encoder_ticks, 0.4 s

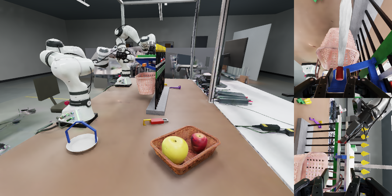R joints -20 -77 87 -116 5 146 -13, 204 121 399, 96 20 -21, 20 5 98, 52. L joints -45 -31 17 -148 -39 135 -94, 374 228 374, 5 -69 -73, 100 5 2, 34. Camera 556 -1301 454, -14 94 -32, 99 14 0
1820,1167,3040,727,2108,3713,1896,52,1536,1699,2241,365,1599,3589,978,34

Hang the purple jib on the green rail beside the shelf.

1820,1167,3040,727,2108,3713,1896,52,1585,1649,2244,385,1648,3508,951,34
